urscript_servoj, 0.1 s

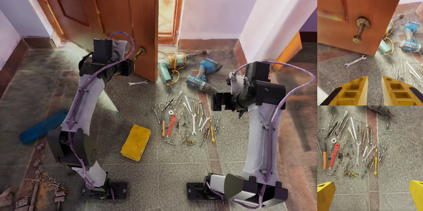R joints -12 78 97 -84 -6 -11, 273 -271 301, 44 1 -90, 1 -100 -1, 94. L joints -6 97 100 -41 18 0, 470 130 311, 71 -38 -59, -34 -92 19, 18. Camera -93 8 873, 53 -1 -85, 0 -100 2
servoj([-0.2033, 1.3535, 1.6869, -1.4637, -0.1008, -0.1964]) # right
rq_move(0) # right
servoj([-0.1037, 1.6974, 1.7456, -0.7073, 0.3114, -0.0068]) # left
rq_move(205) # left

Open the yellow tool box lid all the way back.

servoj([0.0211, 1.5965, 1.5298, -0.9253, 0.5694, 0.0445]) # left
rq_move(177) # left
